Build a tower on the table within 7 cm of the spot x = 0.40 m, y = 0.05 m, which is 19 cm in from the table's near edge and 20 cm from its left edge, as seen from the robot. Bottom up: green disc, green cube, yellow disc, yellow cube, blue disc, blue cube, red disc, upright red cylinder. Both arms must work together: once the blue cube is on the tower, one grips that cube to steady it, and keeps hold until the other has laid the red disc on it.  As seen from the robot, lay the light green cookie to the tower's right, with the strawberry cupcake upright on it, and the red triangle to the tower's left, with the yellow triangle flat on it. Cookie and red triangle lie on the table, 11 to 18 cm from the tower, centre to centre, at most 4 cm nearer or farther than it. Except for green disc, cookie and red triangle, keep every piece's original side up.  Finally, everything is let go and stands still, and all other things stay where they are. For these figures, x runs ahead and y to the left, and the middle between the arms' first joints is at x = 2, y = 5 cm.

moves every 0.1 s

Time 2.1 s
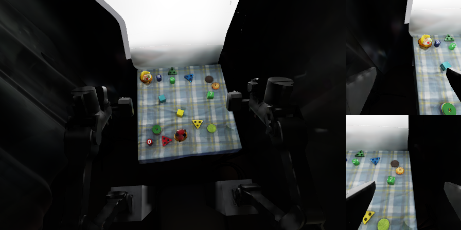C569 R565649331495562578600500506087 L440650324494565576600502506087

R495515504497497499500
R482552510489489497500
R466598510480480494500
R457628496474474493500
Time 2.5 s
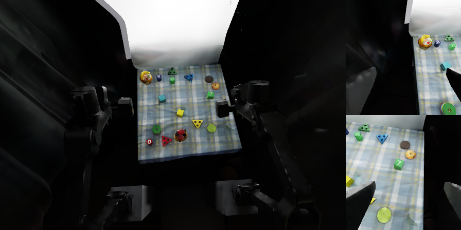C569 R556676332486576563597497525087 L440650324494565576600502506087

R457631476474473494500
R467610463477476496500
R480569469485484497500
R492528486494493499500
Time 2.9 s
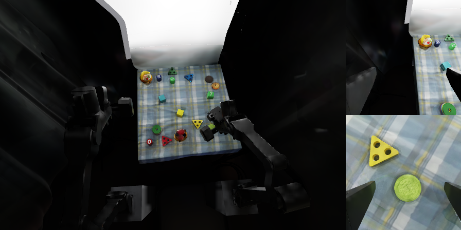C569 R545713320477591535586502552087 L440650324494565576600502506087

R498504498
R500498501
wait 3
R501505500500501500495
R501510500500501500495
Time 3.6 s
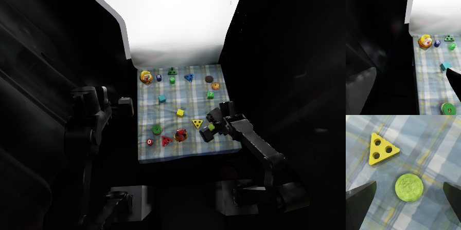C569 R545714319477591535586501552081 L440650324494565576600502506087

R501512500500500500490
R500511500500500501490
R501507500500500500495
R499506500500500500496
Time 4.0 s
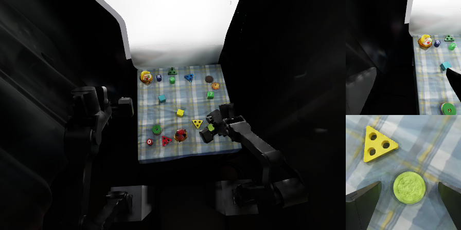C569 R546718319477591535586502551069 L440650324494565576600502506087

R500506500499500500490
R500507500499500500490
R499506501
R500505500500500500490
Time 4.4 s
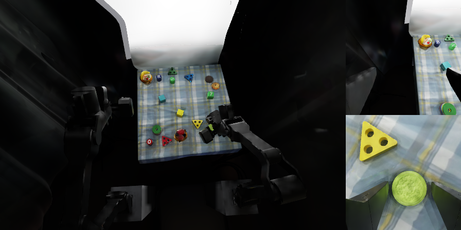C569 R546720319477591535586502551054 L440650324494565576600502506087

R500502500
R500501500500500500495
R500501500500500500490
R500501500500500500490
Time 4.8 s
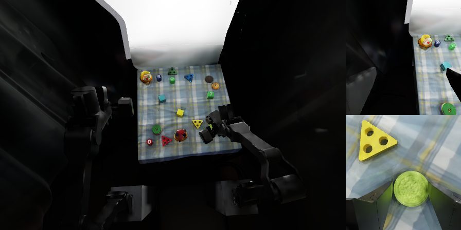C569 R546721319477591535586502551042 L440650324494565576600502506087

R500501500500500500490
R500500500500500500490
R500500499500500500495
R500500500500500500490
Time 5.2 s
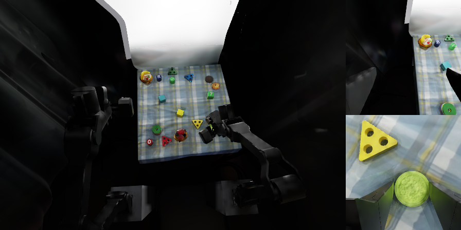C569 R546721319477591535586502551040 L440650324494565576600502506087

R500501500500500500495
R500500500500500500495
R500497500500500500495
R500495500500500500505
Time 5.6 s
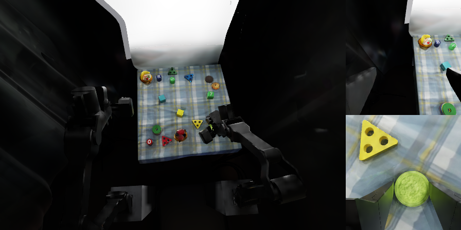C569 R546720319477591534586502551040 L440650324494565576600502506087

R499490500
R500485501
R500484501
R500489501
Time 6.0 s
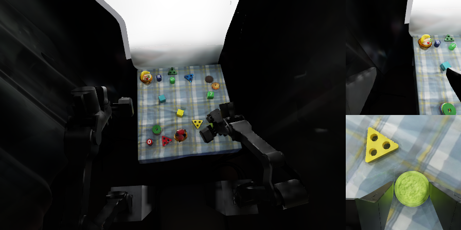C569 R546716319477591534586502551040 L440650324494564576600502506087

R499495500
R499498501
hold
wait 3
R497502503500495500500
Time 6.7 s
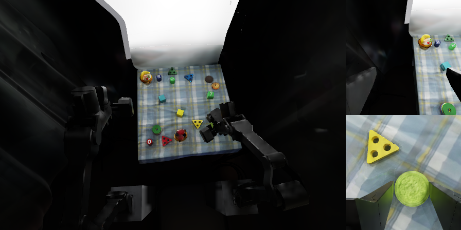C569 R546715319477591534586502552040 L440650324494564576600502506087

R493505510501486500500
R491507511500484500500
R495504507500491500500
R499501501
